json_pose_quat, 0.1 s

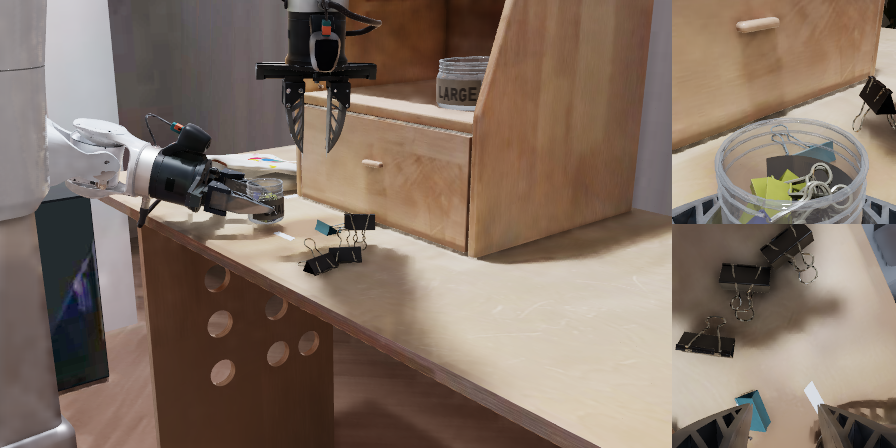R 383 -42 132, 0 0 -100, -87 49 0, 29. L 381 73 35, 69 -68 -26, -70 -71 0, 50. Camera -197 -792 323, 61 74 -29, 77 -64 -1
{"right": {"position": [0.383, -0.042, 0.132], "rotation": [0.002, -0.503, 0.864, 0.001], "gripper": 0.029}, "left": {"position": [0.381, 0.073, 0.035], "rotation": [0.233, 0.733, -0.301, 0.563], "gripper": 0.050}}

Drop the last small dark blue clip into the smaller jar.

{"right": {"position": [0.382, -0.044, 0.132], "rotation": [0.003, -0.500, 0.866, 0.001], "gripper": 0.030}, "left": {"rotation": [0.233, 0.733, -0.302, 0.564], "gripper": 0.009}}
